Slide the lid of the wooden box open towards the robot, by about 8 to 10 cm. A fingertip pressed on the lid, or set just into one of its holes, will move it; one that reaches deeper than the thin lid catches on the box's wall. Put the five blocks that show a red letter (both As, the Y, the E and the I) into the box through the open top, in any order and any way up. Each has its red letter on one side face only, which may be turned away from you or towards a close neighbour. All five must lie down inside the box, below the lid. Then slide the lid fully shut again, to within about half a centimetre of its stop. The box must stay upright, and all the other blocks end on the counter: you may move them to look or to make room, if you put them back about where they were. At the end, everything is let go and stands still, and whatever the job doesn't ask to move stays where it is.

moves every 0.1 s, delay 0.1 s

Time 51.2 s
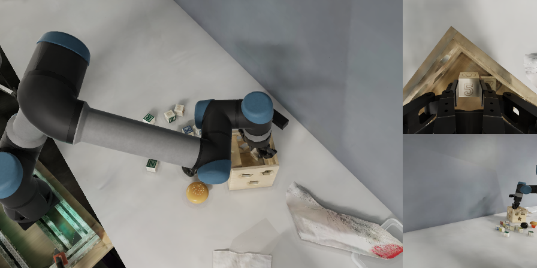C557 R542748392515598514569500428028

R501523503504500496490
R501521503504500497490
R500516502503500497490
R499513502
R499509501502500499514
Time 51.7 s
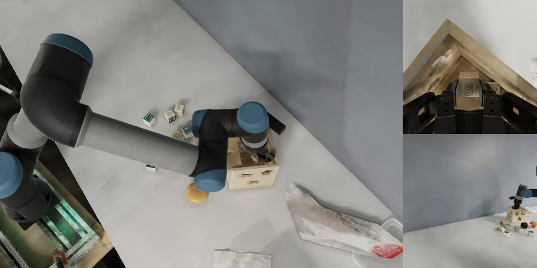C557 R542754392519597517569500428028

R499506501501500500507
R498504501501500500507
R498503501500500500507
R498503500
R498503500
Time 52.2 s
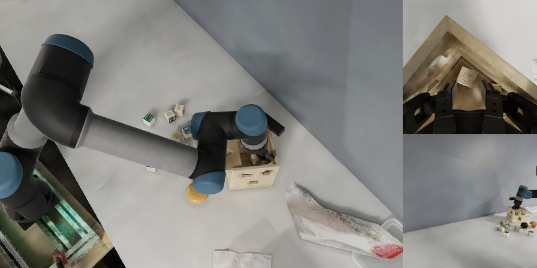C557 R542755393519596518569500428035

R498496499499500501500
R498489498498500503500
R498482498497500504500
R498476497496500504500
R498472498495499504500
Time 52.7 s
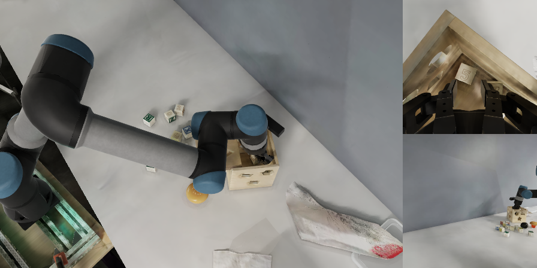C557 R541754392516597517569501428035

R498470498495499504500
R498469498495500504500
R499472499496500503500
R499471498495500503500
R499471498495500503500
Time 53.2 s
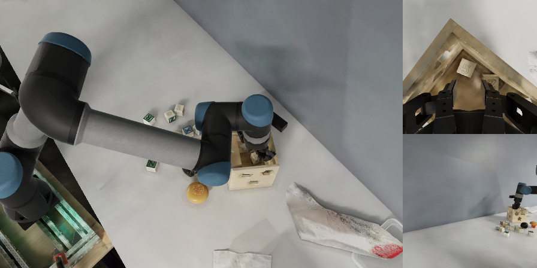C557 R540748391511599512569501428035

R499469498495500504500
R498468498494500504500
R498467497494500505500
R497467497494500505500
R497467497494500505500
